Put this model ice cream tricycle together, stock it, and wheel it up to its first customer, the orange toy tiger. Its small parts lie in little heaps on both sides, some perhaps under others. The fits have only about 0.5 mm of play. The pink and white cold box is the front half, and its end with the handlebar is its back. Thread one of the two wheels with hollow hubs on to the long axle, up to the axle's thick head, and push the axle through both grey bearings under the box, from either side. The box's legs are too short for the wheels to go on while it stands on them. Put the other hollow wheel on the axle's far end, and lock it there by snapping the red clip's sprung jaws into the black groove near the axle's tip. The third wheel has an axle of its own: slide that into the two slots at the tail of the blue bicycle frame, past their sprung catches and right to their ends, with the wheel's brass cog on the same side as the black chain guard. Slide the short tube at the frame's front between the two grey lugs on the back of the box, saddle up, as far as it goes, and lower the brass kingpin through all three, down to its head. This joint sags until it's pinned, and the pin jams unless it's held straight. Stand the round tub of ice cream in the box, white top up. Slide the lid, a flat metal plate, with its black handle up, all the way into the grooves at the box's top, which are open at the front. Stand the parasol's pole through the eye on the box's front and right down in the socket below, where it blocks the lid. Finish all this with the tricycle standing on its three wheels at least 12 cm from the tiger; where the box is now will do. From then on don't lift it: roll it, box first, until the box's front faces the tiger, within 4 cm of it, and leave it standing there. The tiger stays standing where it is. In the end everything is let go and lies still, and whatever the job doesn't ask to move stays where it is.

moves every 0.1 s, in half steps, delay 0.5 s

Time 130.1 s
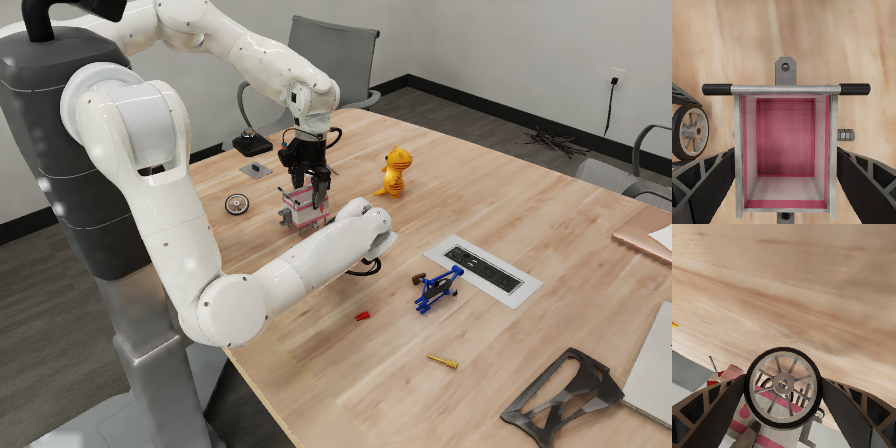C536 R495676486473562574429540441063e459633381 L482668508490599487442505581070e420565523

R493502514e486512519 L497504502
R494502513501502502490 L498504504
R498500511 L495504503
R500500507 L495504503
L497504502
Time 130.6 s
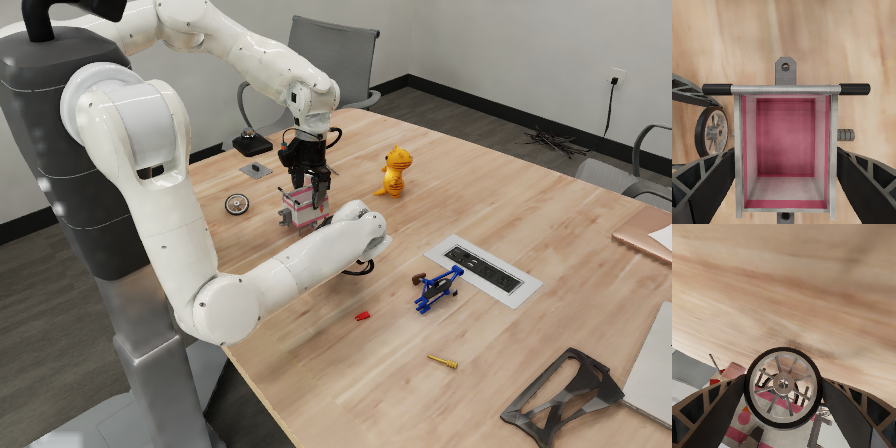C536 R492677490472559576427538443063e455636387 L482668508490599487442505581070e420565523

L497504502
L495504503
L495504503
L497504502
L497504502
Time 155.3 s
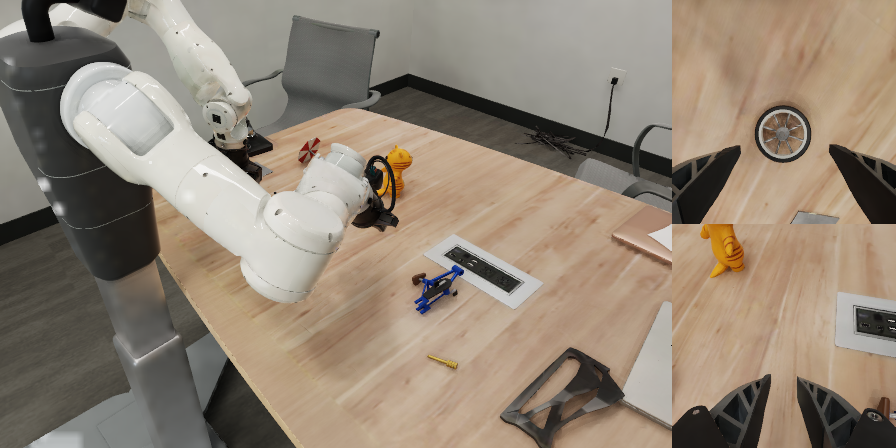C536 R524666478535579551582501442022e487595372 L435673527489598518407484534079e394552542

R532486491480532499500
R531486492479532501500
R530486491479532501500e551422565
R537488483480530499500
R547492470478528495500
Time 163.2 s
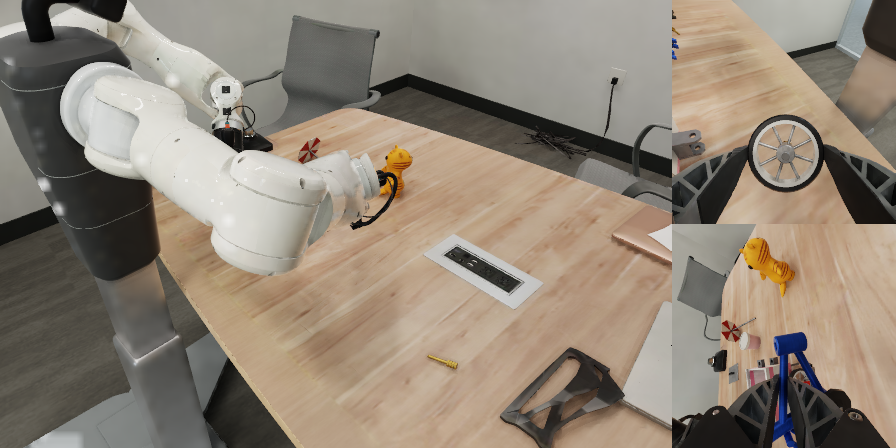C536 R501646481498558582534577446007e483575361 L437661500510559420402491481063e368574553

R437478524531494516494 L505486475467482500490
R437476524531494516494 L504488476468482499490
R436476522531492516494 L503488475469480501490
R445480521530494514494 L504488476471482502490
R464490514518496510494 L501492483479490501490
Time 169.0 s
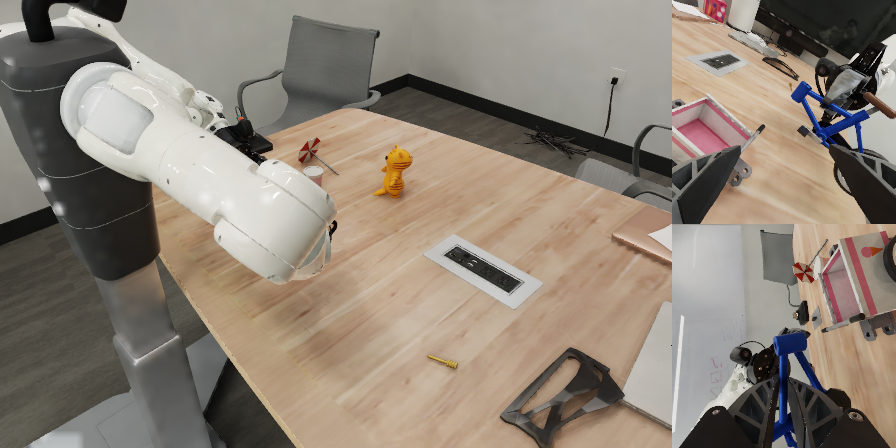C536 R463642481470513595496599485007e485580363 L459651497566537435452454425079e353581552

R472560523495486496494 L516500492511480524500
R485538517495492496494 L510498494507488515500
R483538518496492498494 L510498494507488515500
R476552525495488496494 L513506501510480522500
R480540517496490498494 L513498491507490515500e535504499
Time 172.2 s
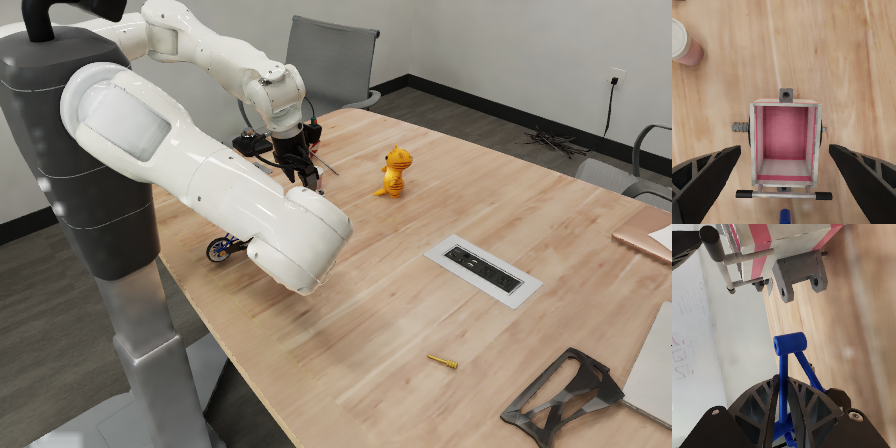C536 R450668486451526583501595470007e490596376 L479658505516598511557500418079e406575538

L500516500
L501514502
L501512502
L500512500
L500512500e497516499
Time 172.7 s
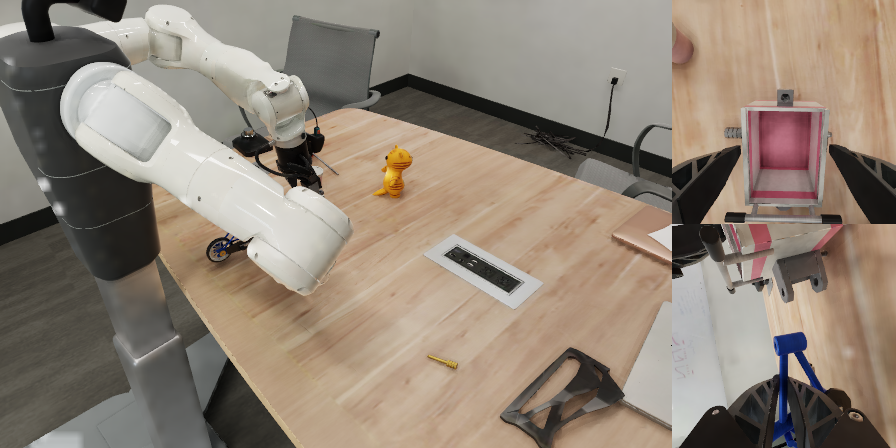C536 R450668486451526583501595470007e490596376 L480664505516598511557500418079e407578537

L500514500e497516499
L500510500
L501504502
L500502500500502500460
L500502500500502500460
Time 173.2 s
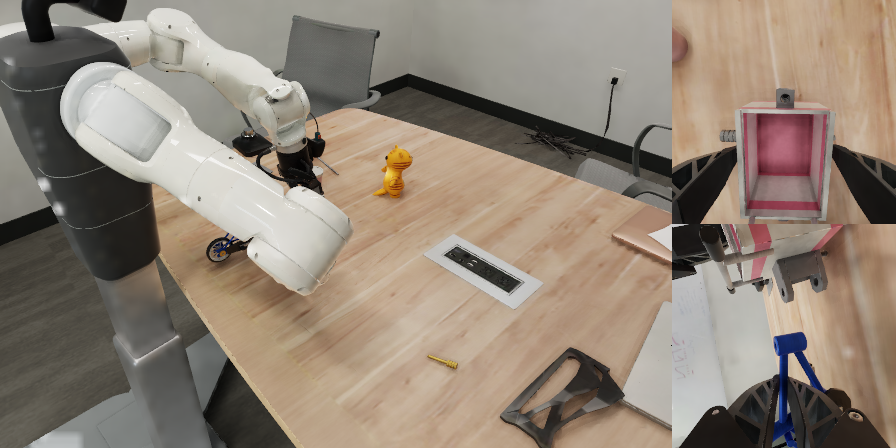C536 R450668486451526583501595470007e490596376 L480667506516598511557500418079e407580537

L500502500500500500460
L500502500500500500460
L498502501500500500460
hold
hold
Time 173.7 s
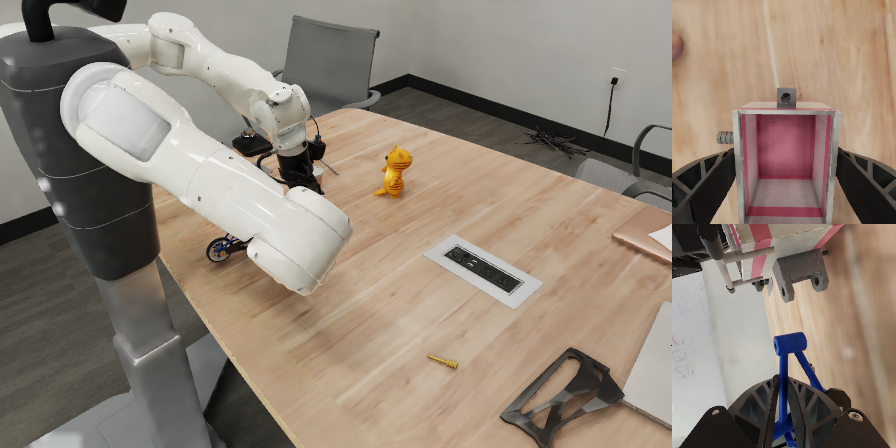C536 R450668486451526583501595470007e490596376 L480669506516598511557500418070e407582536

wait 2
R504500502 L501482502496500505490
R505502504 L504464502492498510490
R505502504 L510468505494498506490
R506500506 L514482503494498506490
R511502510 L508492502493498512490
R511502510 L509504504492498510490
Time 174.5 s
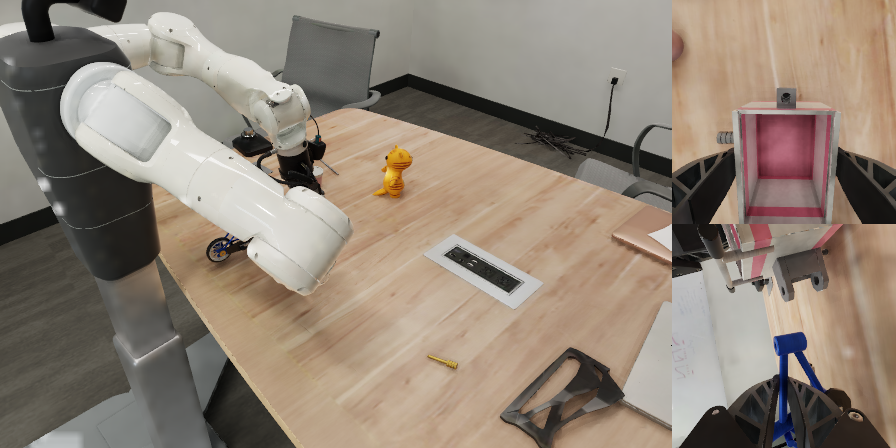C536 R450668486451527583501595470007e490596376 L480669506515598510557500418070e407582536

R507500507 L509514504495496508490e510526486
R506498506 L507518503497496507490e509530487
R504498507 L508512497495500503490
R503498505 L506508501497500502490
R504498507 L504502500
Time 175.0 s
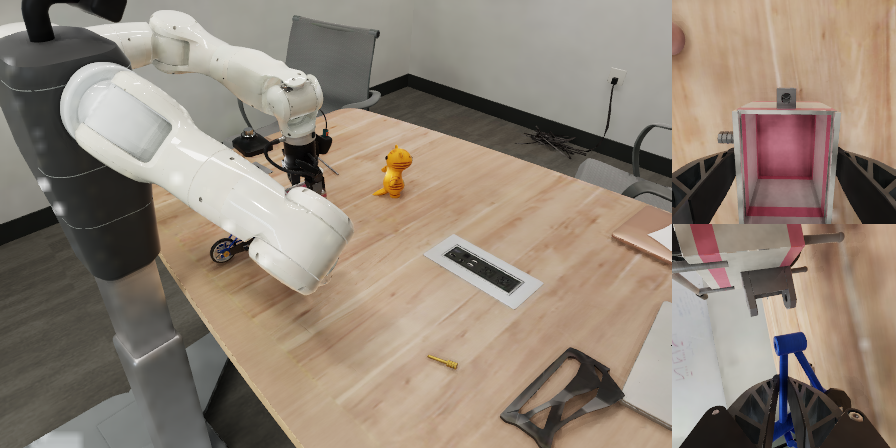C536 R452669487451527583501595470007e490597377 L481665506505600504558500418070e410581534

R508498509
R510498508
R510498508
R507498507
R503498505
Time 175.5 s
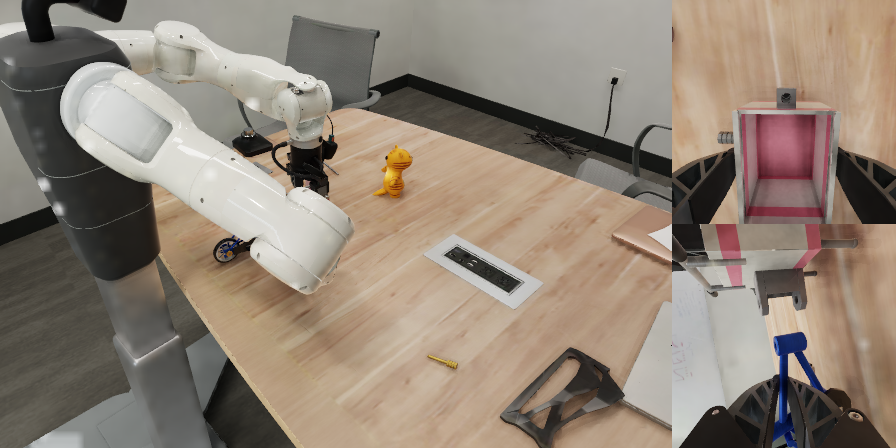C536 R453670488451527583501595469007e490597378 L482669507501600501559501419070e412585532

hold
hold
hold
hold
hold
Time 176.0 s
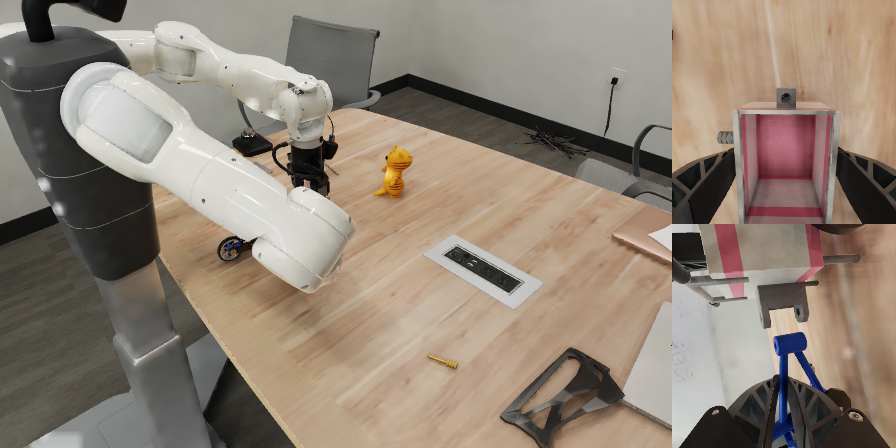C536 R455670489451527583501595470007e491598379 L482669507501600501559501419070e412585532

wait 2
R504500502
R507500503
R509498506
R509498506
R509500506
R509502506
R509500506
R509500506
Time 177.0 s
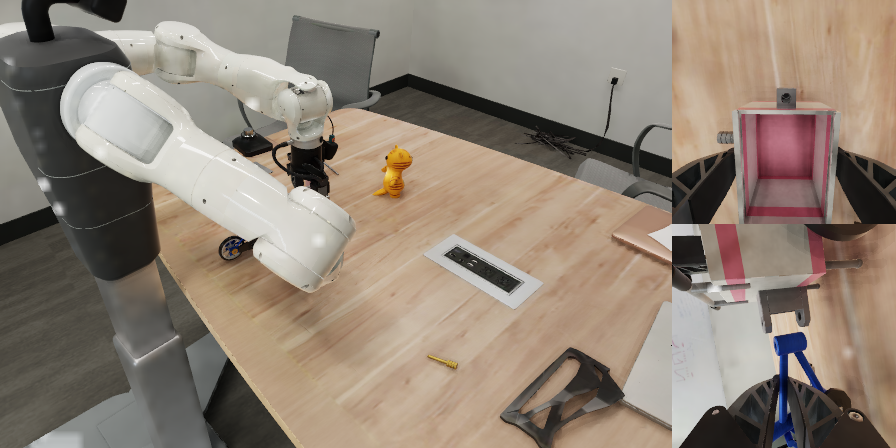C536 R456670490451527583501595470007e491598380 L482669507501600501559500419070e412585532

R507500503
hold
hold
hold
R505500504
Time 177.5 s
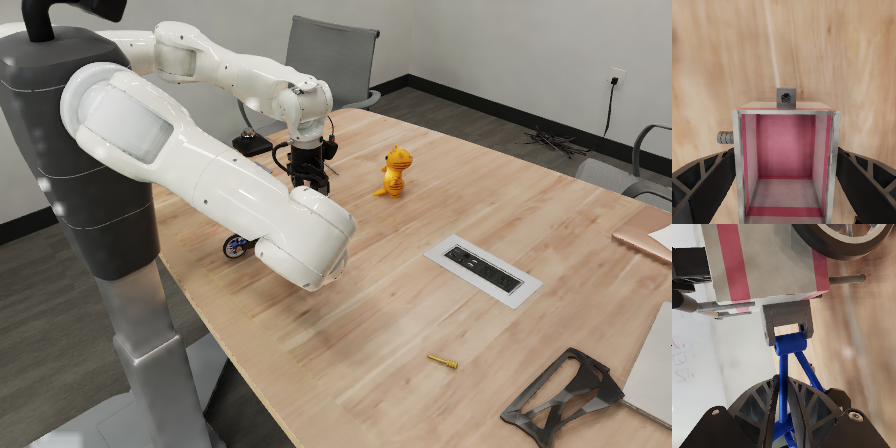C536 R458670491451526583501595470007e491599381 L482669507501600501559500419070e412585532

R509500506
R510500508502500499494
R512502507
R507500503
R504500502
hold
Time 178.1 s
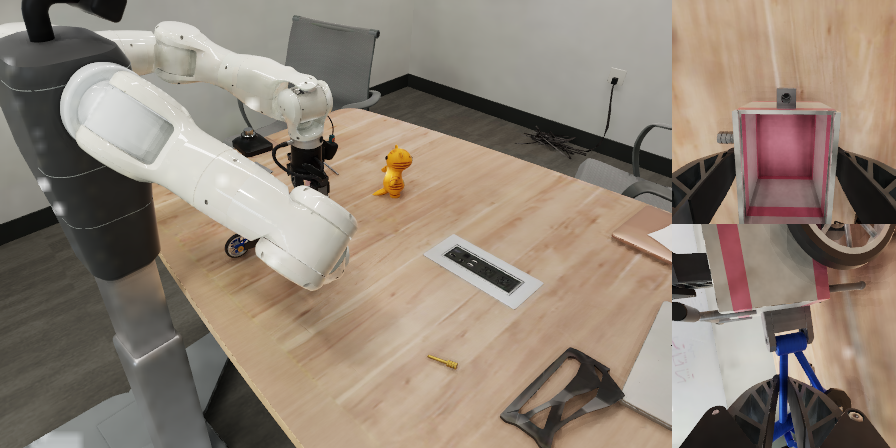C536 R459670492451527583501595470007e491599381 L482669507501600501559500419070e412585532

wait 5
R503500501501500497516
R503500501501500497516
R500500500500500500512
R495504496
R495504496
R495502496
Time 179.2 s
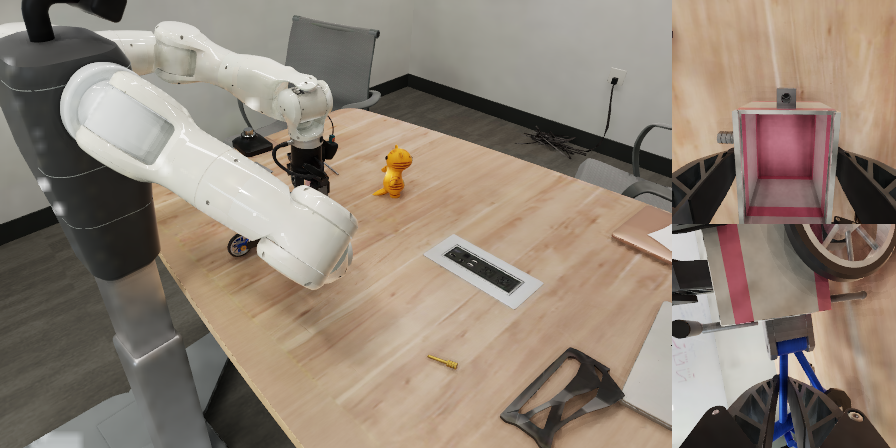C536 R460670493451526583501596471008e492599382 L482669507501600501559500419070e412585532

R509492473
R525480451497500499500
R529482453
R527480457488508493506
R530482447477512486506
R521482463484508489500
R522480467484510489500
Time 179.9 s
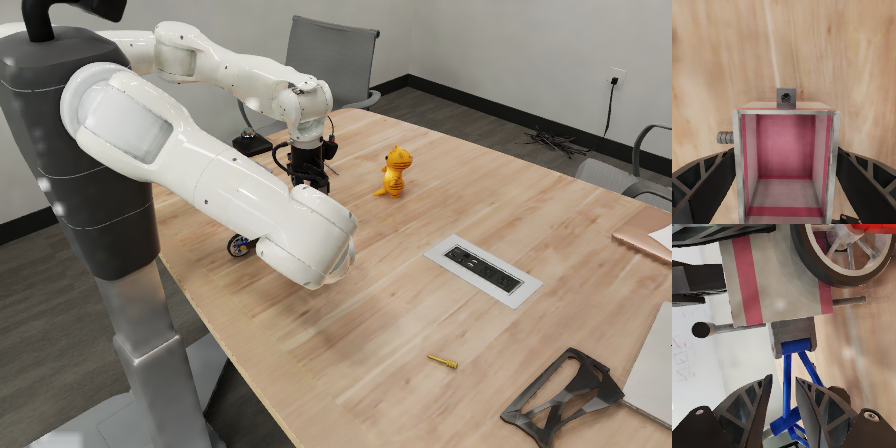C536 R462668490451527583502596470019e491597380 L482669507501600501559500419070e412585532

R531482452477514486500
R525480465484508489500
R521480465484508489500
R531480452477512486500
R525484465484510489500
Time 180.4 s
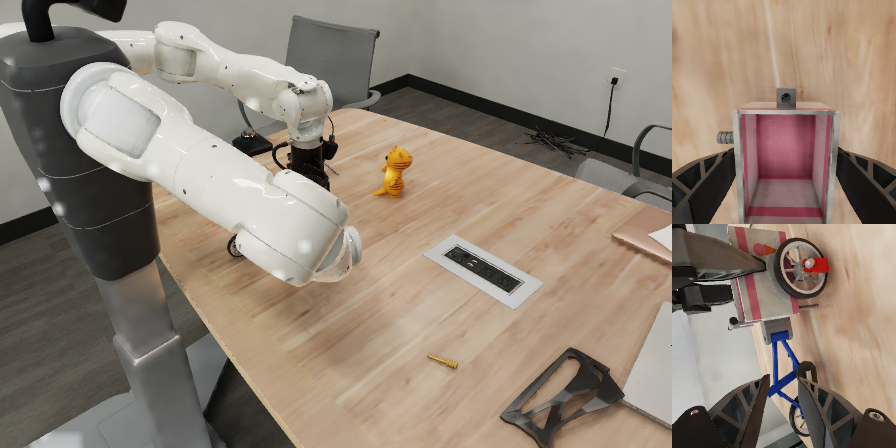C536 R469666477460542581506590456024e488585368 L482669507501600501559500419070e412585532

R522482467484510489500
R530482450476512485500
R526482467485508488500
R523482469484510489500
R531482449474514486500
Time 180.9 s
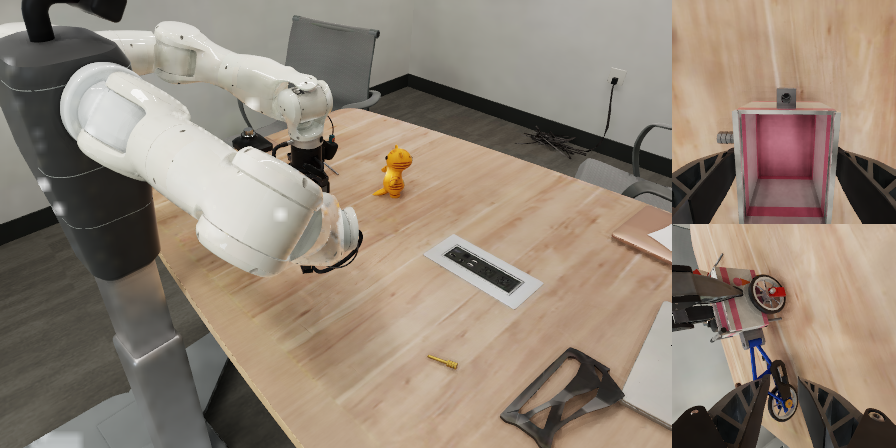C536 R477663465473562574510578438024e480573358 L482669507501600501559500419070e412585532

R525482465484508489500e477464491
R524484468484508489500e482466495
R531486449475512487500
R524486463484510489500
R529492467487510494500
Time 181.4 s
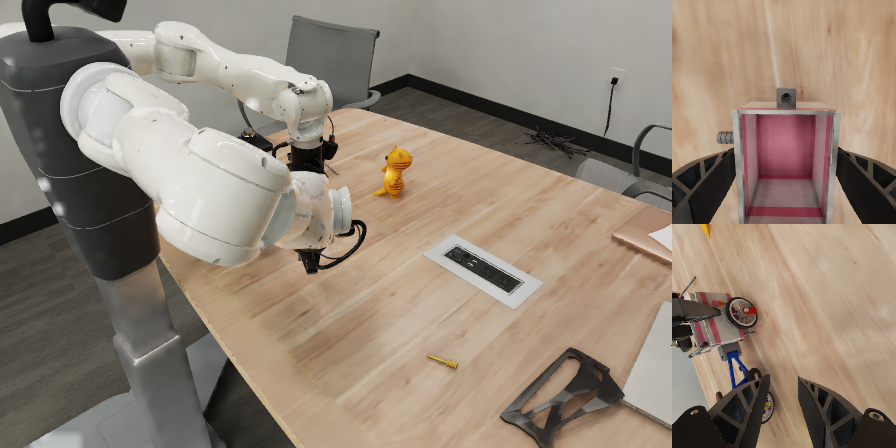C536 R483660453487577562511563423024e473565353 L482669507501600501559500419070e412585532

R543498456483512496500
R543498463485510495500
R545502466488512500500
R555508463489514505500
R561512461488514503500
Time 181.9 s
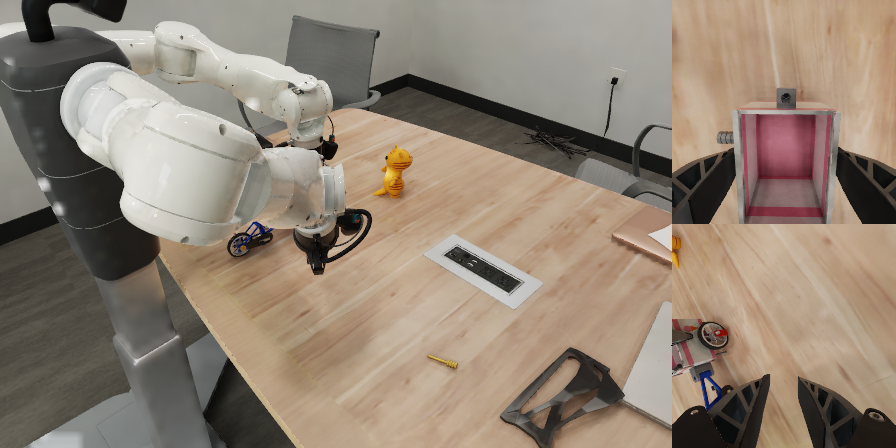C536 R490657443500588548508548413024e467557351 L482669507501600501559500419070e412585532

R558514465490514506500
R558516465492514510500
R564518463491514508500
R546512475493510504500
R544512476494510506500
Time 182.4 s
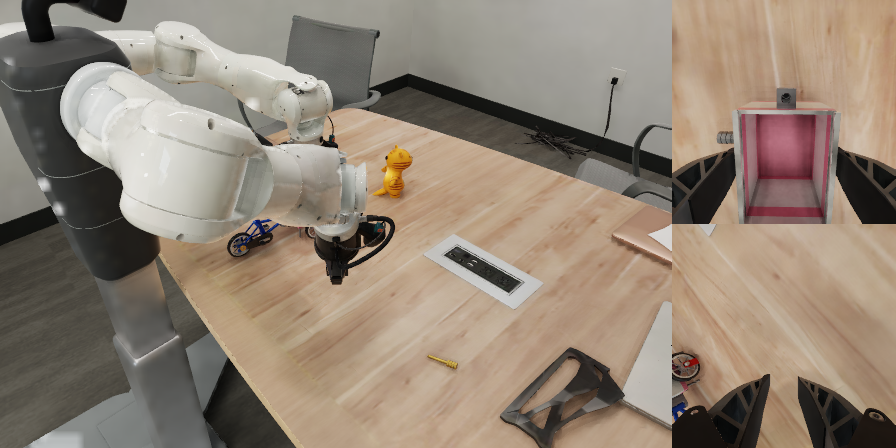C536 R502658432504593536498536407024e468557351 L482669507501600501559500419070e412585532

R552516469492512510500
R564518463491514508500
R546512475494510506500
R543512475494510506500
R553516468492514510500
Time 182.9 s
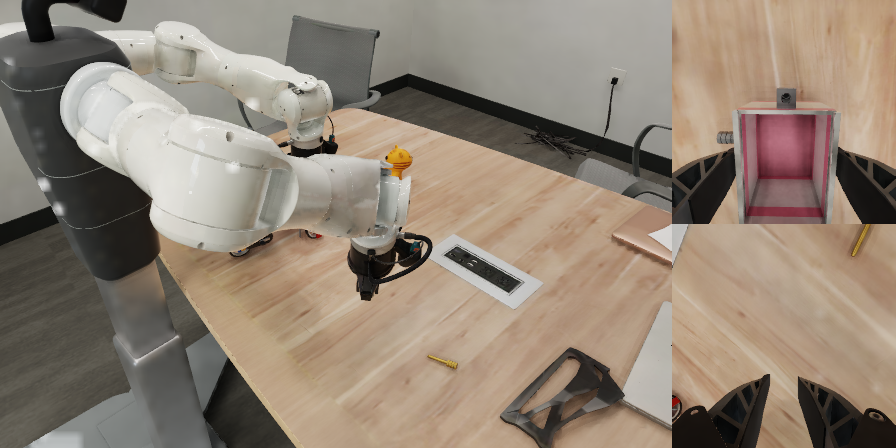C536 R515662424500596528485528405024e473561353 L482669507501600501559500419070e412585532

R564518463492516510500
R546512475494510506500
R546512475493510504500
R555514472493512507500
R561514468494516509500
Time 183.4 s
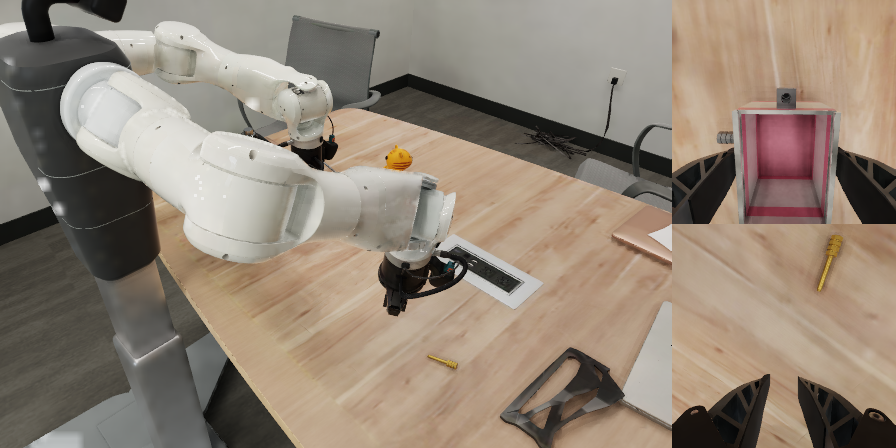C536 R526666417496597522475520405024e478567356 L482669507501600501559500419070e412585532

R547510477496512505500
R536510479496510505500
R535510480496510505500
R534506486498508504500
R529504489498506504500
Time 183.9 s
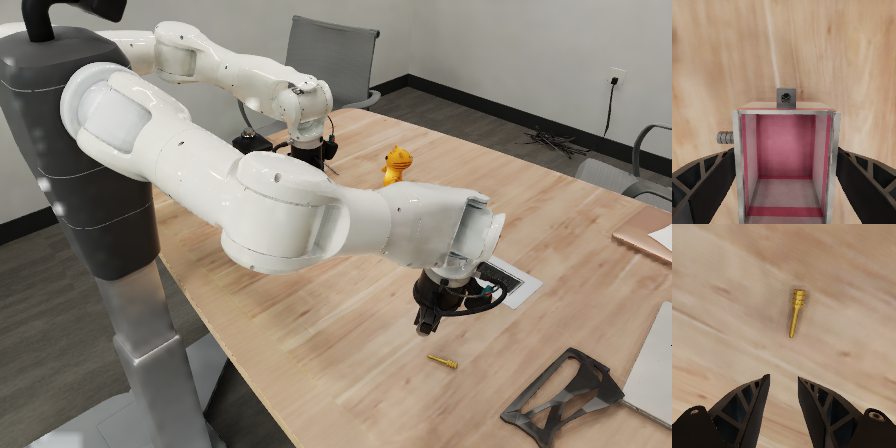C536 R540671408489598515463509408024e485577364 L482669507501600501559500419070e412585532

R523504492498506504500
R519502493
R517500494500504500500
R516500495498504501500
R514502496e506522520
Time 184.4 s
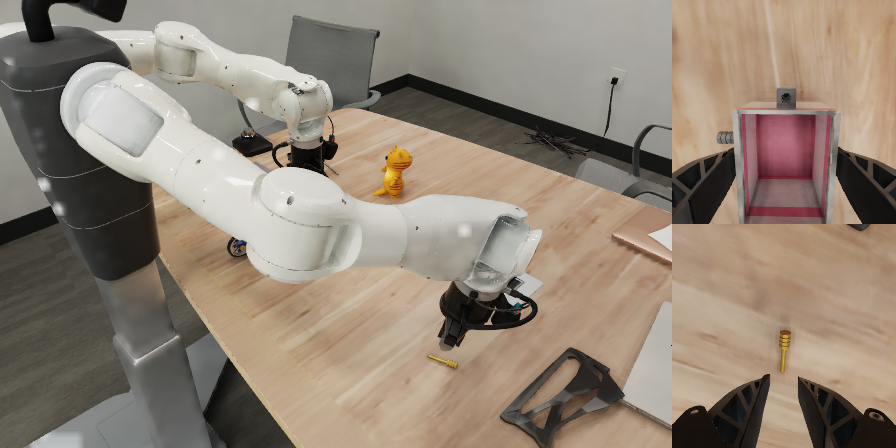C536 R549674402485598511455503411024e489586371 L482669507501600501559500419070e412585532

R516502495498504501500e506520520
R510502496
R506500501
R503498501
hold
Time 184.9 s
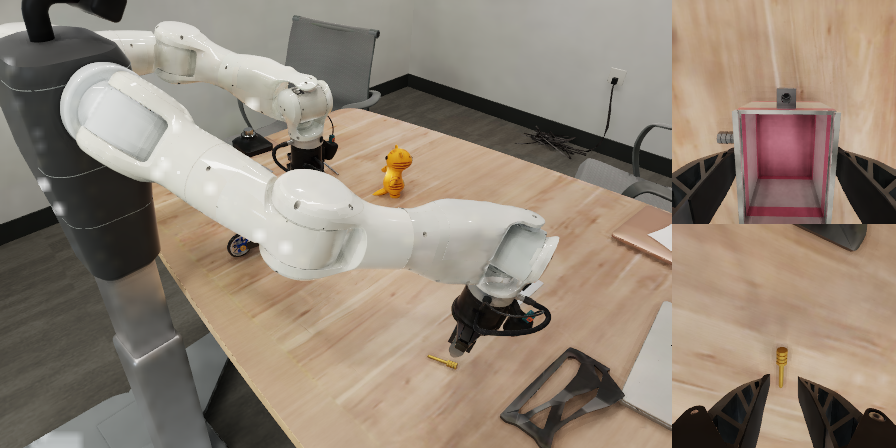C536 R553675400483598510453500412024e492590376 L482669507501600501559500419070e412585532

hold
hold
R498518501502500503500
R495532503503500505500
R494532502503500505500
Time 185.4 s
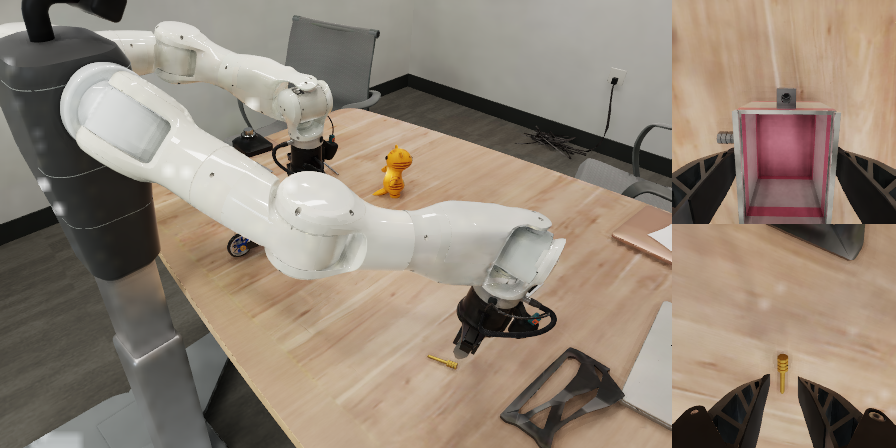C536 R554675399483598509451500413024e493592379 L482669507501600501559500419070e412585532

R498522501
R498518501
R498516501
R497516499
R497516502
R496516500
R497516499e499516513
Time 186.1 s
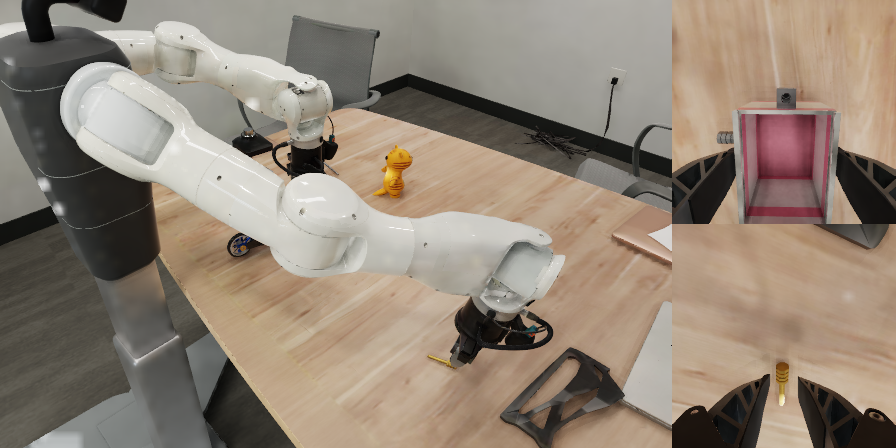C536 R553681400480597511451500413024e494596384 L482669507501600501559500419070e412585532

R497510499e500512512
R498502504
hold
hold
hold
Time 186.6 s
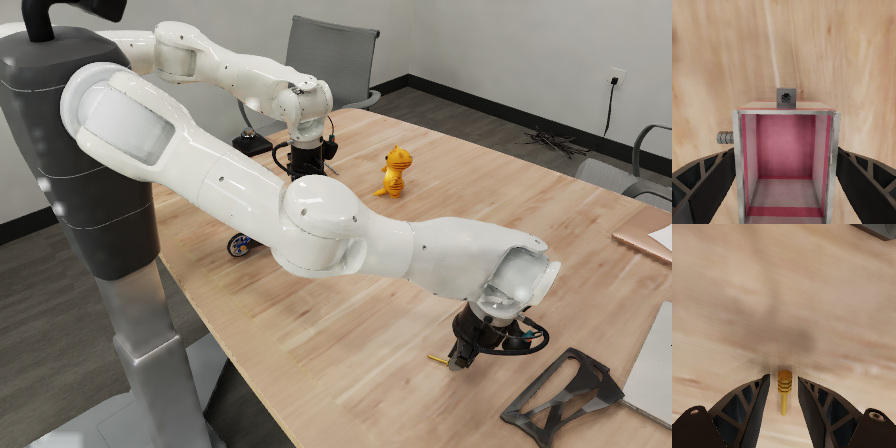C536 R553685400480597511452500413024e494597385 L482669507501600501559500419070e412585532

hold
R500500500501502502476
R500500500501500502476
R501500502500500500488
R501500502500500500489
R500500500500500500489
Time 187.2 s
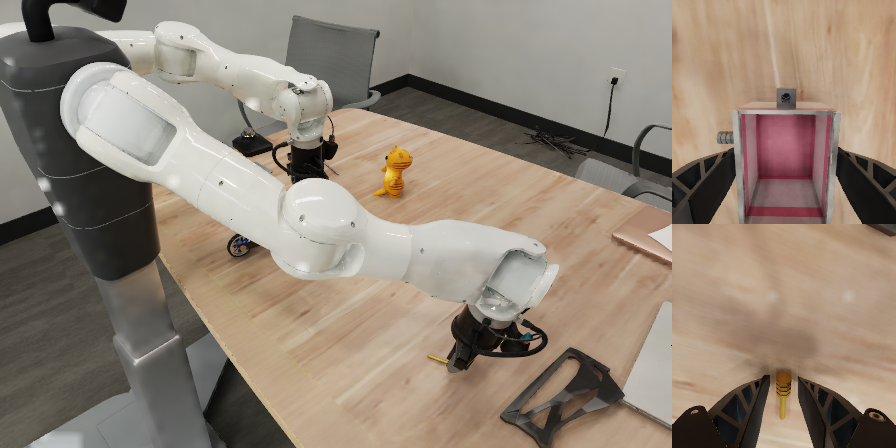C536 R553686400479597511452500413024e493599386 L482669507501600501559500419070e412585532

R501500497500500500489
R500492500
R500482500
R500466500
R500454500
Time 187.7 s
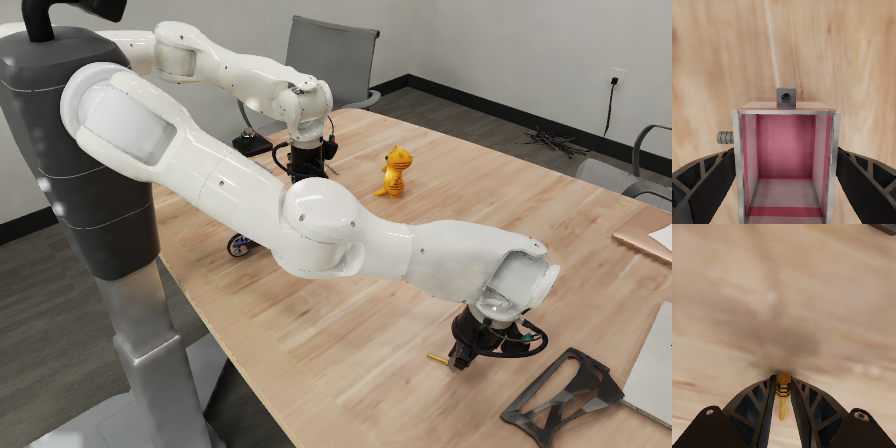C536 R553686401479597512451500413011e493598386 L482669507501600501559500419070e412585532

R503470501
R501490502
hold
hold
hold
hold
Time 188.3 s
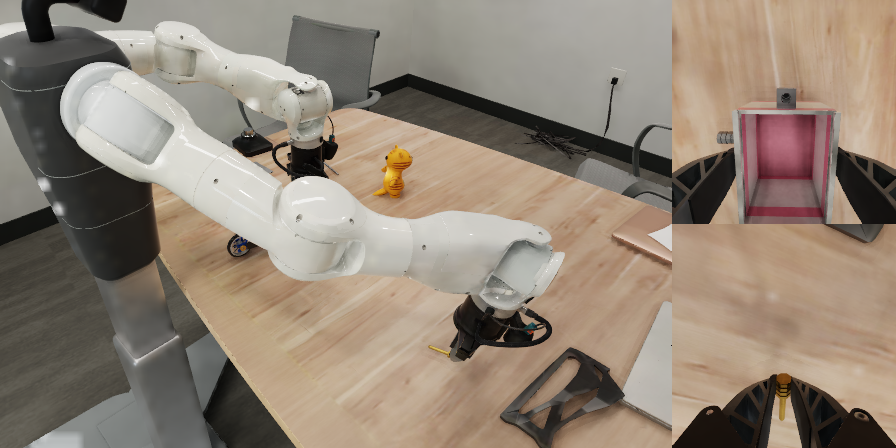C536 R553679400479597512451500413011e493596382 L482669507501600501559500419070e412585532

R491484515506490491490
R482468531511478481490
R473460536514472477490
R468462539514472477490
R468464539512472478490
R468464539512472478490
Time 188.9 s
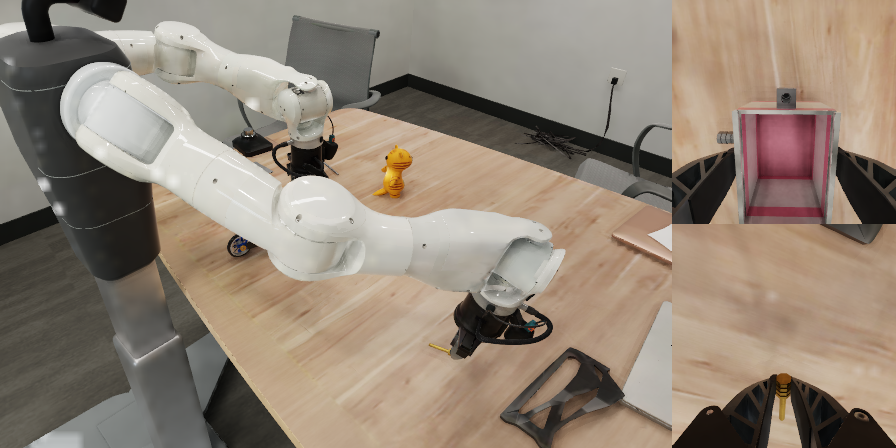C536 R553678401479597512451500413011e493595382 L482669507501600501559500419070e412585532

R467464538512472478490
R466464536512472478490
R464466537512472478490
R464466537512474478490
R463468543512474478490
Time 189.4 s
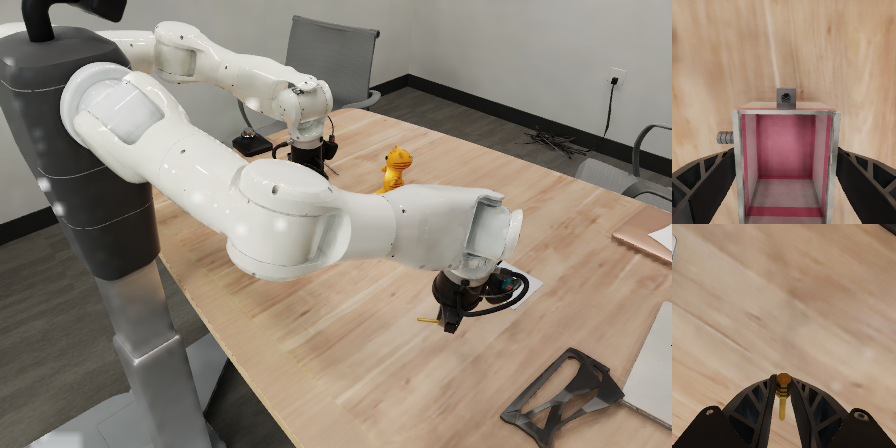C536 R548668410496597522472520406011e485579364 L482669507501600501559500419070e412585532

R463470545512474478490
R455478552515474479490
R452484555515474479490
R445492554513474480490e487472501
R445494554513476480490e492476503
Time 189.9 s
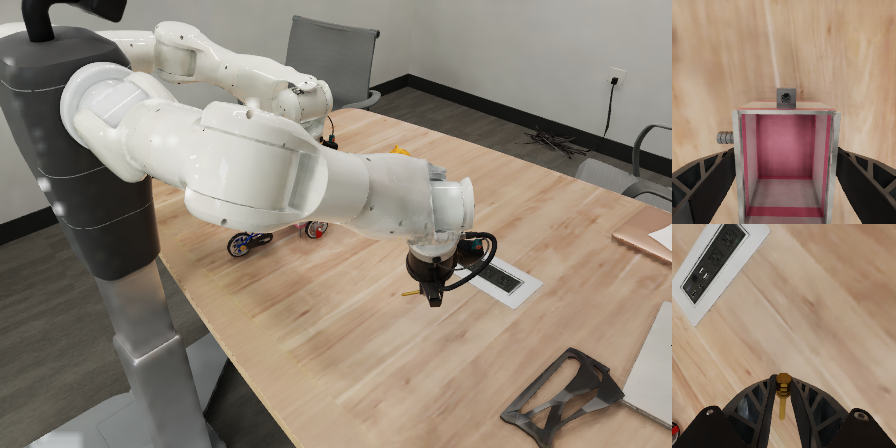C536 R540657421512593536505535407011e478559358 L482669507501600501559500419070e412585532

R457500537507482488490
R457502537508484490490
R455500548511480484490
R455502538509484487490
R457500540510484486490
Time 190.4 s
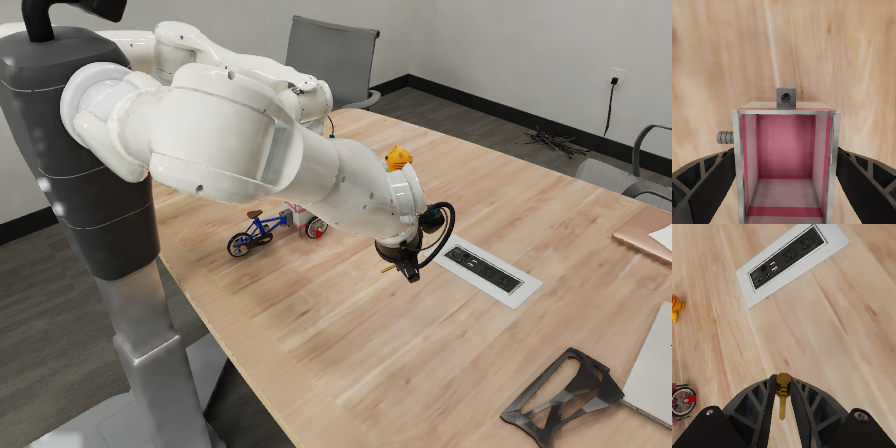C536 R530652434522583551534542416011e473551357 L482669507501600501559500419070e412585532

R450500548511480484490
R455502541510482489490
R457500540509482487490
R452500547511480484490
R455502541510484489490
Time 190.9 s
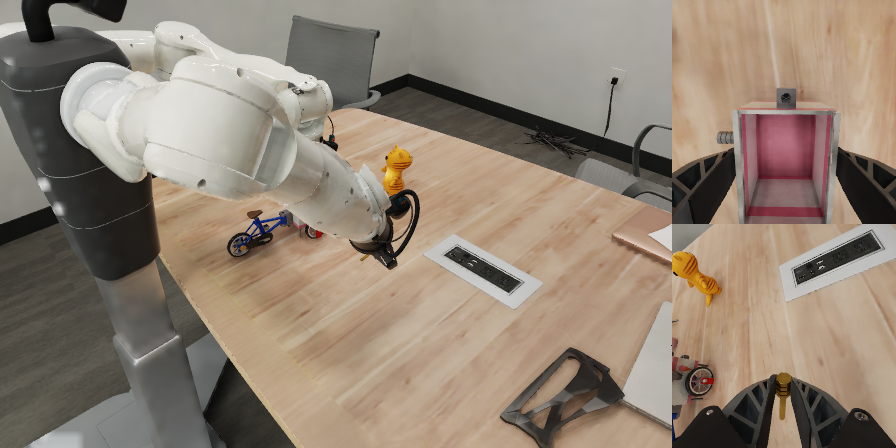C536 R520652444524576560552542426011e473550357 L482669507501600501559500419070e412585532

R457502540509484487490
R452500547510480482490
R455502541509484487490
R458502539510484489490
R452500547511480484490
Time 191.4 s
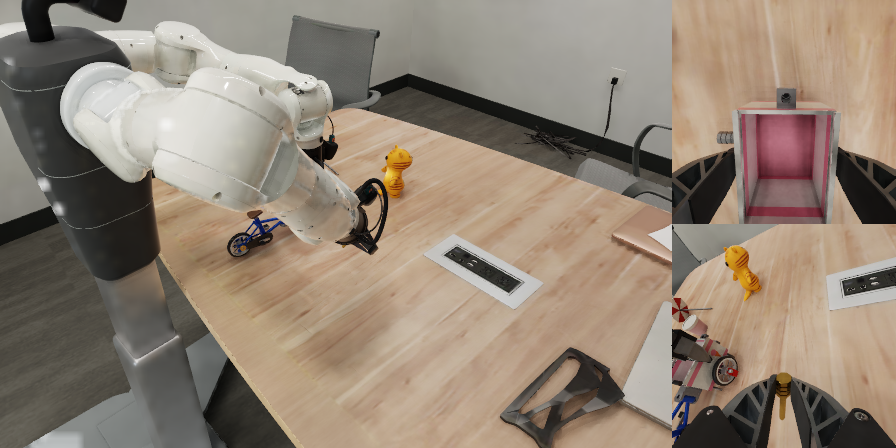C536 R509651456523566571570540440011e475553357 L482669507501600501559500419070e412585532

R458502539509484487490
R458500539509484487490
R454500546511482484490
R457500540510484489490
R458500539509484487490
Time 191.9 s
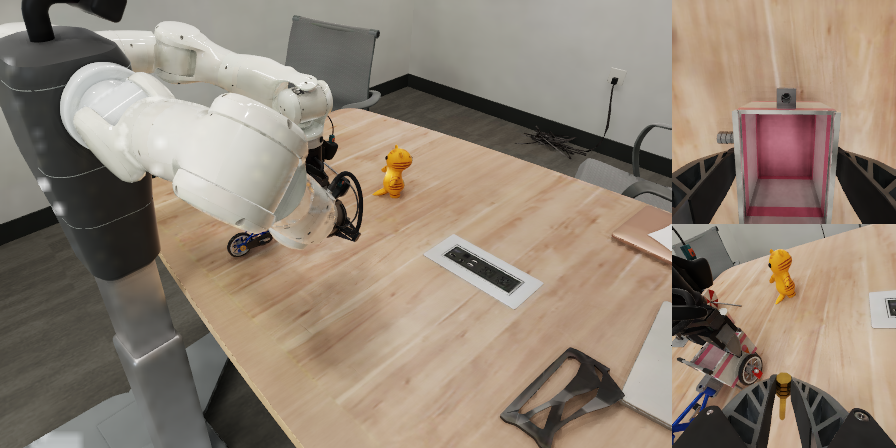C536 R499651467521557580583532455011e478560358 L482669507501600501559500419070e412585532

R454500546510480482490
R460502538509484487490
R463504535509486487490
R455502545510482482490
R460502538509484487490
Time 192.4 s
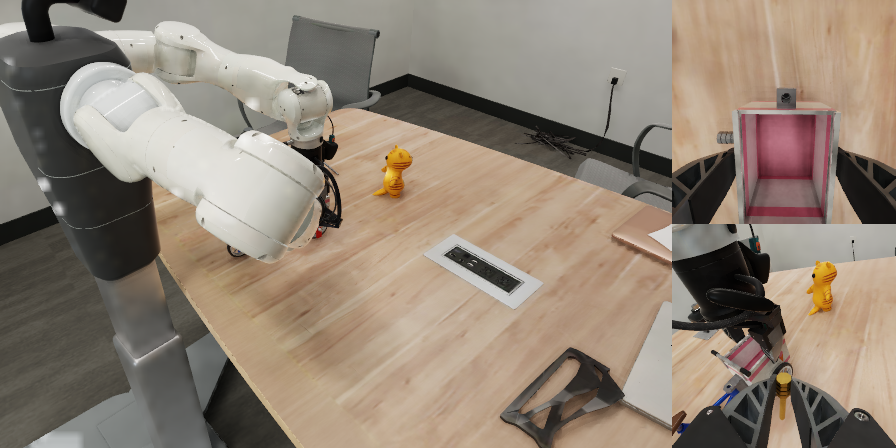C536 R489651476515548586592525470011e482569360 L482669507501600501559500419070e412585532

R468502532507486488490
R468504532507486488490
R468502532506488491490
R476502525504490491490
R487500513503494493490
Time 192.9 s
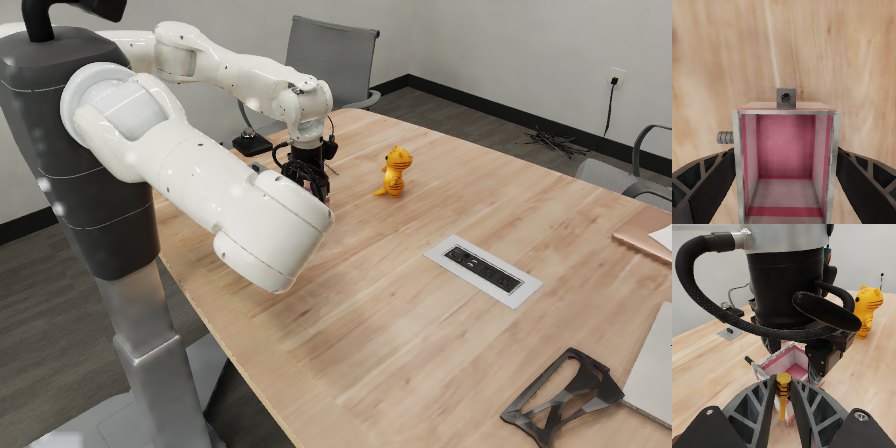C536 R477650489507537593599510489011e484584363 L482669507501600501559500419070e412585532

R494510506
R496516505502498499490
R494518506
R495518503500498500490
R495516503502496499490
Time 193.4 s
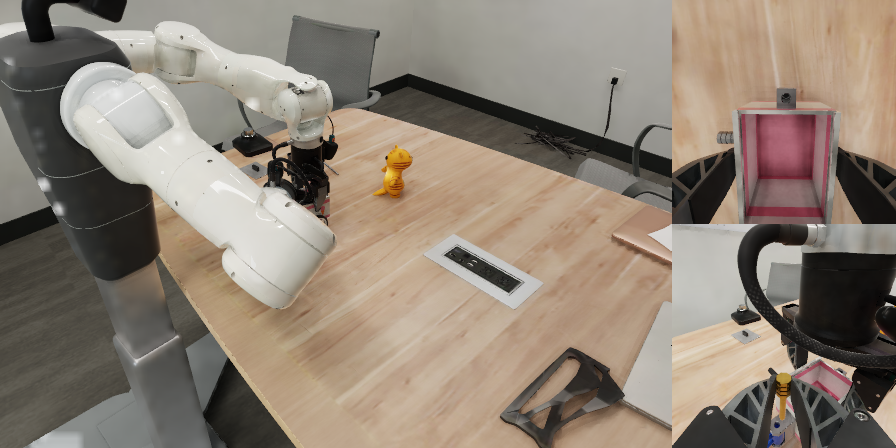C536 R470651496500532595600502499011e484592367 L482669507501600501559500419070e412585532

R495516503
R495516503e491520501
R494510502e492514498
hold
hold
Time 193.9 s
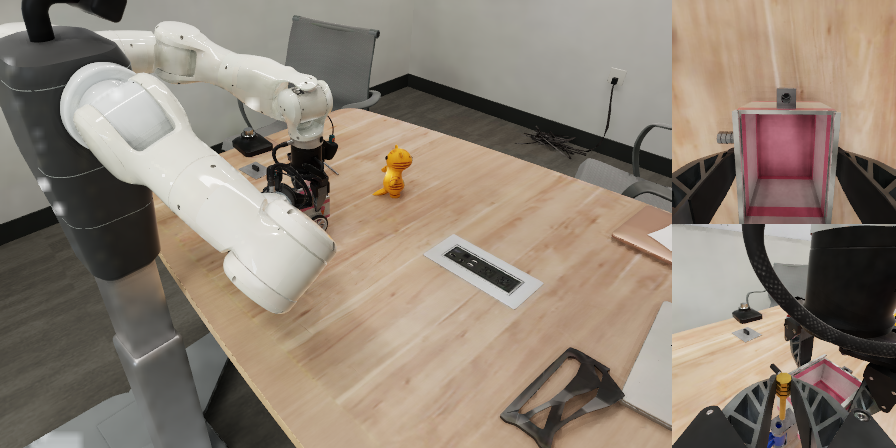C536 R469654497499531595600500501012e484596368 L482669507501600501559500419070e412585532

hold
hold
R500502500499500498490
R501504497497500499490
R500504500
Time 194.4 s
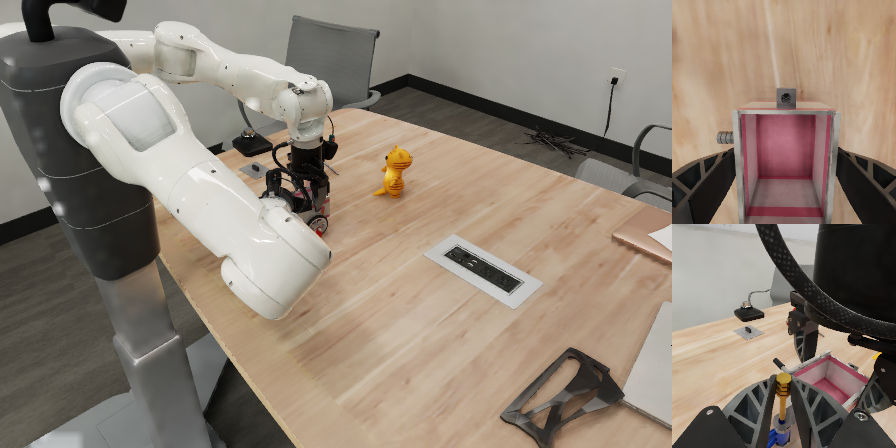C536 R469656497499531595600500501011e483598368 L482669507501600501559500419070e412585532

R500504500
R501504502
R501504502
R498504501
R498502501
R502502499
R502502496
